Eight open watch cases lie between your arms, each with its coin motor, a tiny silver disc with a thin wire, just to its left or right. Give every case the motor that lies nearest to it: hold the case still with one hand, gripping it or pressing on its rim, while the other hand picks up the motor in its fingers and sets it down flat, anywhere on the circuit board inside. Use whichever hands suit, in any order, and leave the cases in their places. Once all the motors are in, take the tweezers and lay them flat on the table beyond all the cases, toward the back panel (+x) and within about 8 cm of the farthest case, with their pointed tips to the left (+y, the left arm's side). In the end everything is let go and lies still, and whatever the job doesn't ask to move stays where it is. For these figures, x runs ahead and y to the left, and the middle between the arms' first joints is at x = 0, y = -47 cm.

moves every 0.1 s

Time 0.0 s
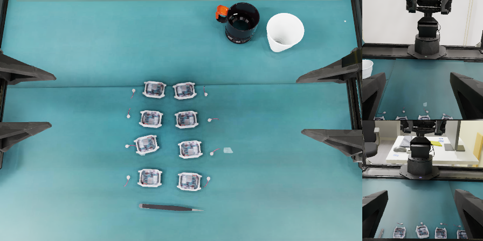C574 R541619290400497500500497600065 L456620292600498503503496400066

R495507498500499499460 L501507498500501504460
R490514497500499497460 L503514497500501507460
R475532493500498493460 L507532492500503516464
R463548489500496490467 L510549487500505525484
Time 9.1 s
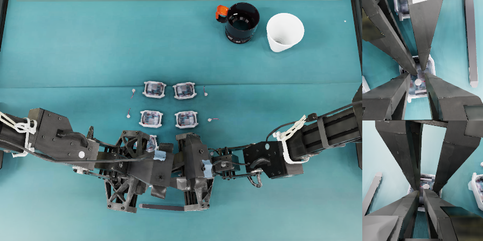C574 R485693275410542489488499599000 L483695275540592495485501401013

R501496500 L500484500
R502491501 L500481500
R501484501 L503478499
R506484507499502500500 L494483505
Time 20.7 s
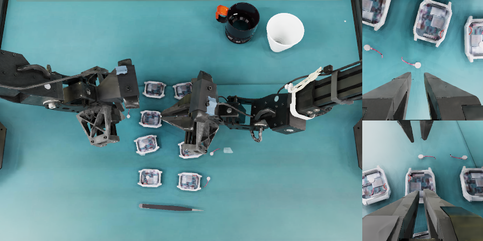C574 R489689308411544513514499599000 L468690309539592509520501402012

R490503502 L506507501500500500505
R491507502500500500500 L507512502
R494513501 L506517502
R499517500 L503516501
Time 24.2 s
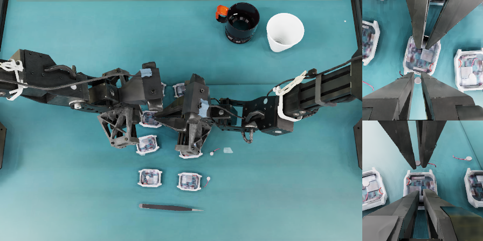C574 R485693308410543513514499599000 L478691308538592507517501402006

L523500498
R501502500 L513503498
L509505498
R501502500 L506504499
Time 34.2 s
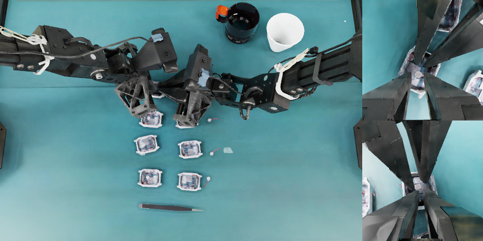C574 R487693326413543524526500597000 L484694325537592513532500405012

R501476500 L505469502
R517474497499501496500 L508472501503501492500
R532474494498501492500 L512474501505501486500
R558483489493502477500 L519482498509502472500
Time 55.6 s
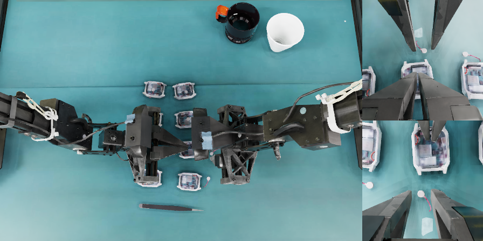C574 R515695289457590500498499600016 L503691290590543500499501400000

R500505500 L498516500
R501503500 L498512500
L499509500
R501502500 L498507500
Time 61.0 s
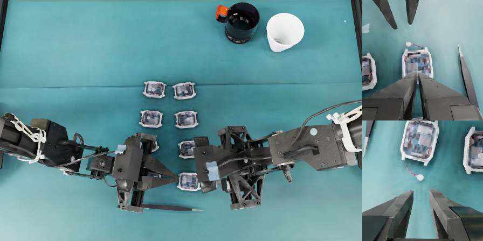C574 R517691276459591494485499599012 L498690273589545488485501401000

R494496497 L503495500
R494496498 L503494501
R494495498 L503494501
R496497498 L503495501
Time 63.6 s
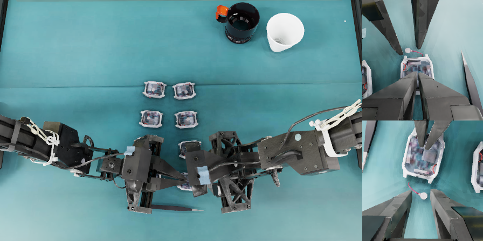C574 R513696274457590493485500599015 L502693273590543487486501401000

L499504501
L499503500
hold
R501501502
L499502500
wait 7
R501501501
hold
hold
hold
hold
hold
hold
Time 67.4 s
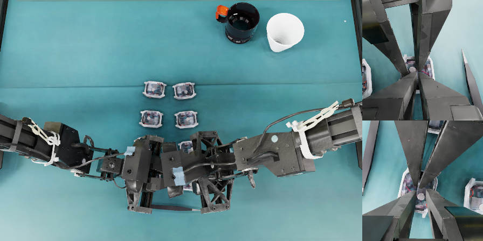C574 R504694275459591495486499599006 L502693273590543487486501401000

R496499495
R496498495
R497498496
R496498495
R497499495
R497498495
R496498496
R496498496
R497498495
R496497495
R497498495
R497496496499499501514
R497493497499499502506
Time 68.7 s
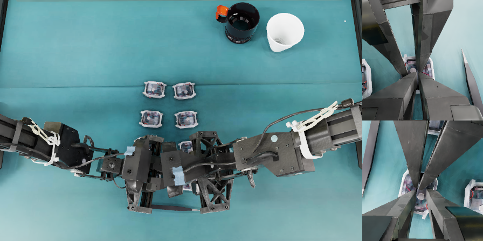C574 R504694274458591494486500599010 L502693273590543487486501401000

R498489497 L500497500
R497483500 L500494499
R497479499 L500488500
R495476498 L500483500
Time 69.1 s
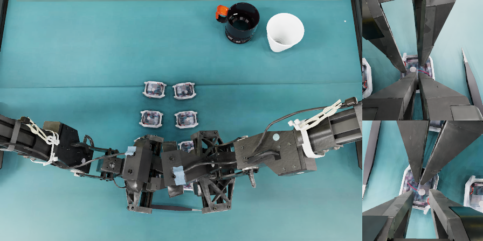C574 R505693275460591494486500599012 L502693273589545487486501401000

R503463499499500505500 L500472497500500504500
R510449501499500507500 L499466495500500508500
R532437507498501512500 L497471488501500521500
R551434512498502515500 L497480482501500531500
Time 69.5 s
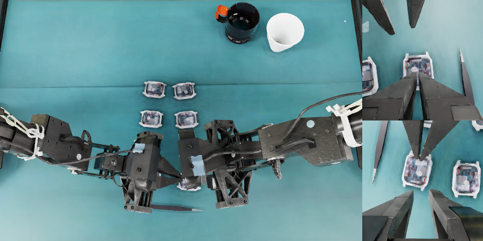C574 R512677277453588494487500599012 L500689272578562489487499401000

R562439514498503518500 L496485476501500537500
R565446515498503518500 L495486474502501539500
R560467514498503516500 L494486476505501538500
R554485513499503514500 L494487476506500538500
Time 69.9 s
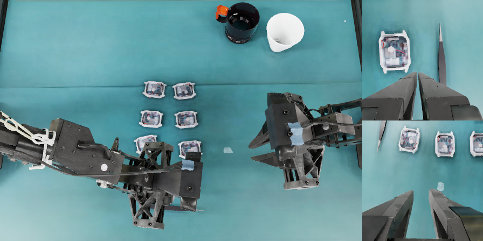C574 R533661283436577494491500600012 L497687266538592493490496401000

R539502508499502510500 L494491477507499536500
R526509504499501507500 L495491479507499532500
R512509501500501504500 L498495484505499522500
R504504499 L501499487504500513500
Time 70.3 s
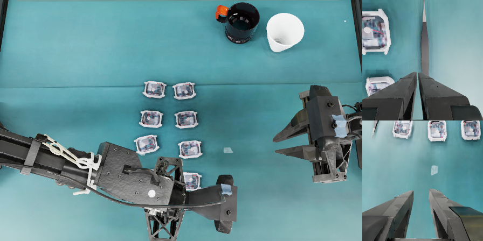C574 R542663286430571496494500600012 L493688261501600501493501400000

R500501497 L503499491501500505500
R499500496 L504494493
R499500496 L505491494
R499500496 L506490494
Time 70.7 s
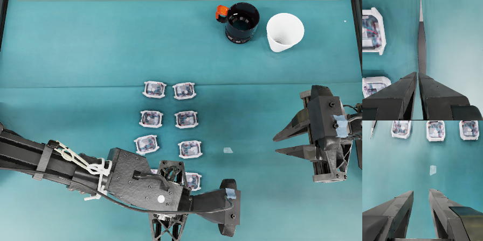C574 R542663286430571496494499600012 L493690260497600502493501400000

R499500497 L506490494
R500500498 L505490494
L503492495
L503493496
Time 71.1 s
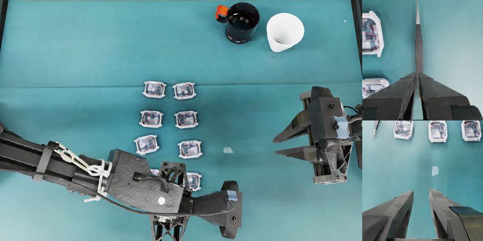C574 R542663285429571496493500600012 L494689259498600501493501400000

L503494498
L502494499
L501495500
L501495499
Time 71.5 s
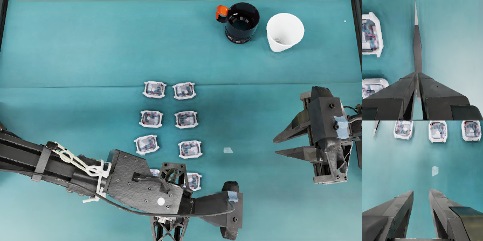C574 R542663285429571496494500600012 L494688259498600501492501400000

L500497500
hold
hold
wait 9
L499504501501501501526
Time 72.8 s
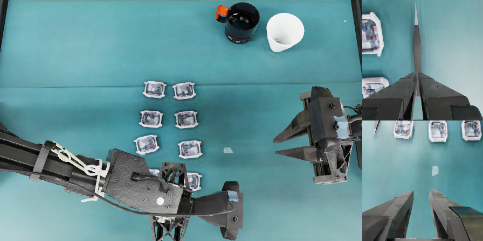C574 R542663285430571496494500600012 L495687259499600501493501400004

L499506501501501500526
L498513501501501501519
L497518502
L497523501
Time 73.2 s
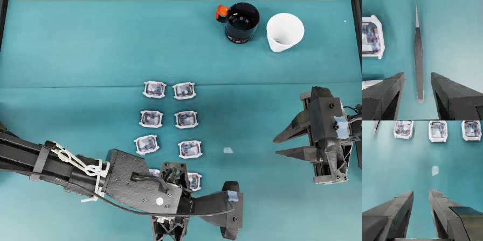C574 R542663285430571496494500600012 L495688259501600501492501400026

L496527501
L495525501
L495522501
L496519501
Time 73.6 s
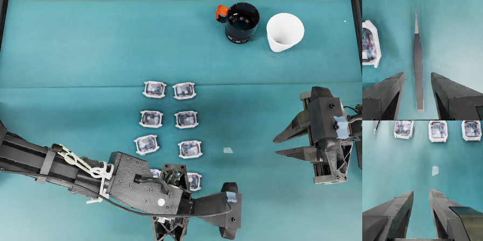C574 R542663285430571496494500600012 L495693259501600501492501400026

L495518501
L495515501
L495513501501501503500
L495512501
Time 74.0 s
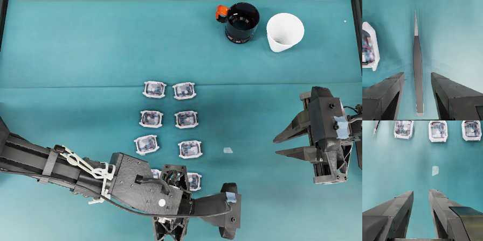C574 R542663285430571496493500600012 L495694259501600501492501400026

L496511501
L495512501
L496508501
L497505500
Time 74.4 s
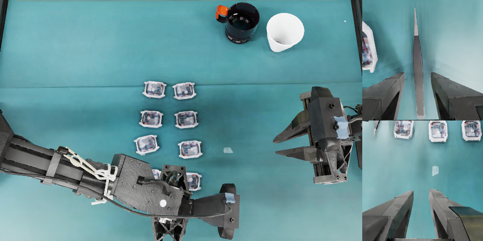C574 R542663285430571496493500600012 L494696259499600502492501400026

L498503500
hold
hold
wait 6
L500500499500500500474
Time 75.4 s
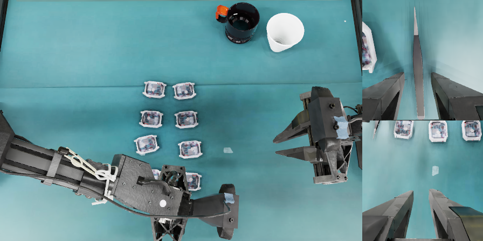C574 R542663285430571496493500600012 L494697259498600502491501400020

L501500500500500500474
L500500500500500500487
L500500501500500500493
L500500500500500500493
L500500500500500500493
L500495500
L500491500
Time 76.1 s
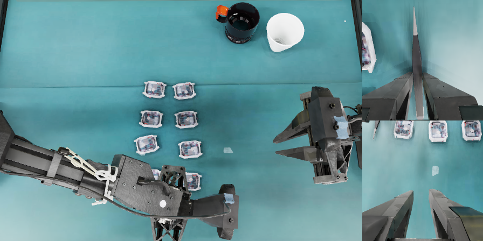C574 R542663285430571496493500600012 L494697259498600502491502400009

L501484501500498499493
L503478503499496498493
L503471506499492498493
L505466509499489497493
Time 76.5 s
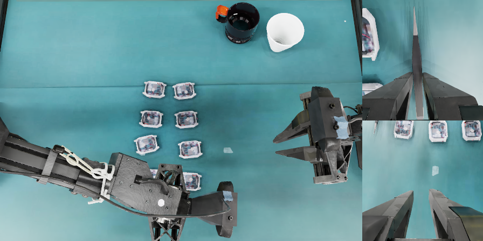C574 R542663285430571496493500600012 L492693260496600502496502400009

L504473526500471497493
L504480540500456496493
L502488552500447497493
L501490555500445497493
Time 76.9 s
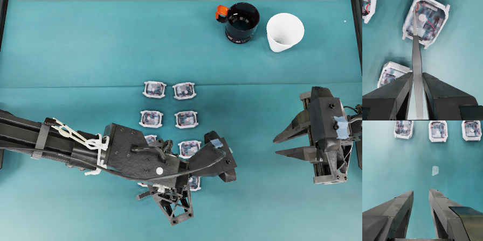C574 R542663285430571496493500600012 L492690272496600501547503412009

L498491553500445497493
L497491551501445497493
L497492551501445498493
L498492551500445498493
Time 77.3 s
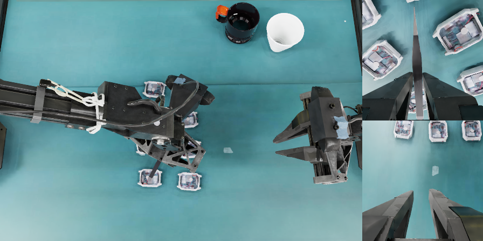C574 R542663285430571496493500600012 L491689289496600501592504462009

L498492553501445498493
L497493553501445498493
L496493553501445498493
L496493552501445498493
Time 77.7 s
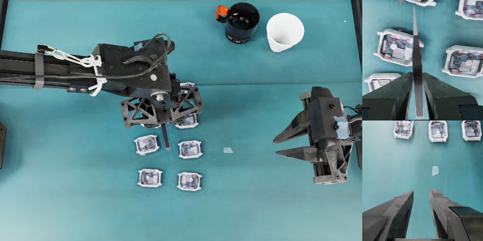C574 R542663285430571496493500600012 L489689306497600500595503530009

L496493552501445498493
L496493552501445498493
L497493552501446499493
L498494553501446499493
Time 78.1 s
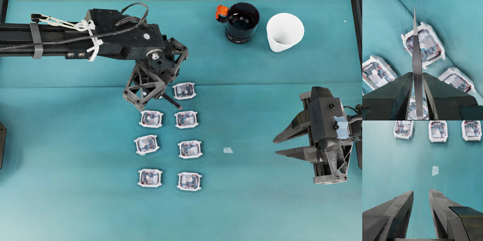C574 R542663285430571496493500600012 L487688323498600500554501584009

L498497548500451499493
L498498544500455499493
L499503532500468500493
L499508523500478500493
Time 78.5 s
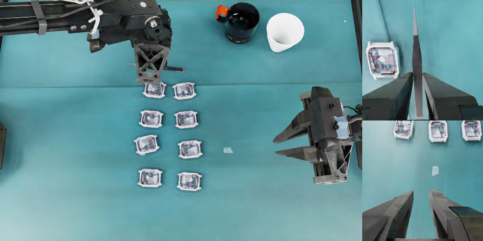C574 R542663285430571496493500600012 L486689336498600500508501600009

L500514512500489500493
L501518507501495499493
L501517505
L499515503
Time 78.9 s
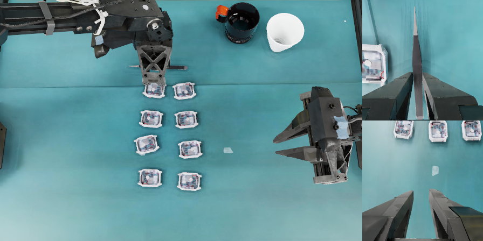C574 R542663285430571496493500600012 L487694338500600500503500600009

L498512503
L497510502
L496507502
L497504501
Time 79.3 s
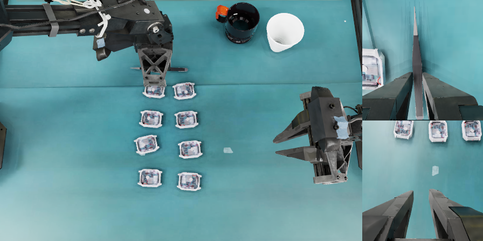C574 R542663285430571496493500600012 L487696338500600501503500600009

L497502502
L497502502
L497502502
L498501502
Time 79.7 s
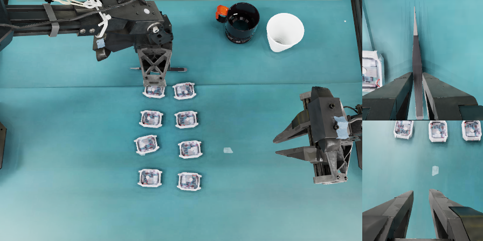C574 R542663285430571496493500600012 L487697339499600500502500600009

hold
hold
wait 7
L499500500500500500514
L500500500500500500511
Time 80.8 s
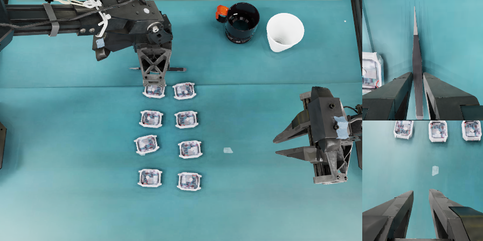C574 R542663285430571496493500600012 L486697339499600500501500600015

L500499500500500500508
hold
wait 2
L500494500
L500488500
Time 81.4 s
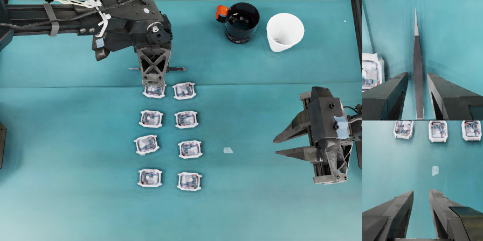C574 R542663285430571496493500600012 L486697338498600500501500600019

L499473499
L499459499
L487444494
L474438488501500497500
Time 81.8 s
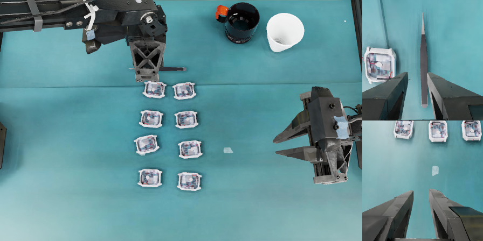C574 R542663285430571496493500600012 L482685337497600499501501600019

L455444479
L443453474
L450468477
L461480482
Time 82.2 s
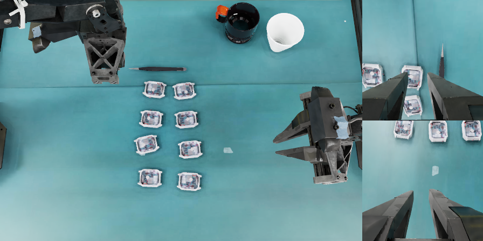C574 R542663285430571496493500600012 L466670329498600500501500600019

L479491490
L491496496
L498499498
hold
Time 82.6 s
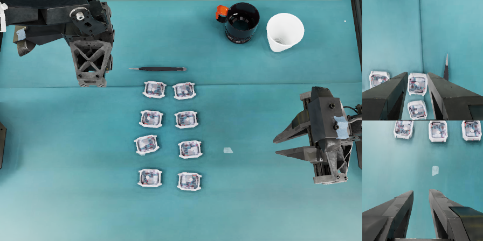C574 R542663285430571496493500600012 L462669327498600500501500600019

hold
hold
hold
hold
hold
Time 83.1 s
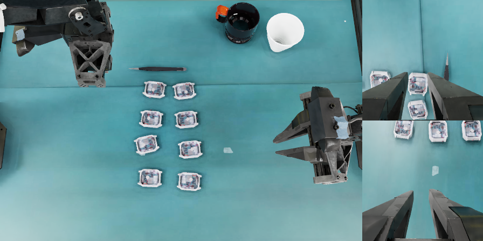C574 R542663285430571496493500600012 L462669327499600500501500600019

hold
hold
hold
hold
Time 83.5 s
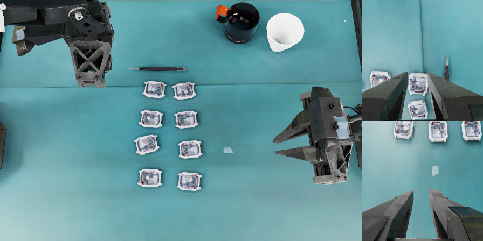C574 R542663285430571496493500600012 L462669327499600500501500600019

hold
hold
hold
hold
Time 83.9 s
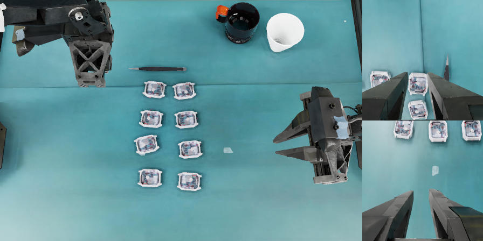C574 R542663285430571496493500600012 L462669327499600500501500600019

done
